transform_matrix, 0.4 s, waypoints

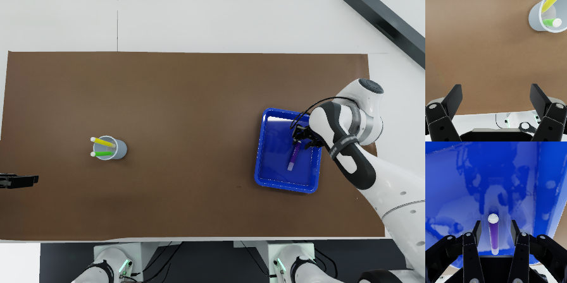R 513 -408 43, -37 16 -91, -39 -92 0, 50. L 402 515 261, 0 0 -100, -9 -100 0, 86. Camera 442 -23 870, 10 -3 -99, -1 -100 3
right matrix: 0.843 -0.390 -0.371 0.513 -0.356 -0.921 0.158 -0.408 -0.404 -0.001 -0.915 0.043; gripper: 0.050
left matrix: 0.996 -0.092 -0.002 0.402 -0.092 -0.996 -0.001 0.515 -0.002 0.002 -1.000 0.261; gripper: 0.086

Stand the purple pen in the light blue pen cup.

right matrix: 0.846 -0.380 -0.374 0.518 -0.346 -0.925 0.157 -0.406 -0.406 -0.003 -0.914 0.034; gripper: 0.010
left matrix: 0.996 -0.093 -0.001 0.402 -0.093 -0.996 -0.001 0.515 -0.001 0.001 -1.000 0.261
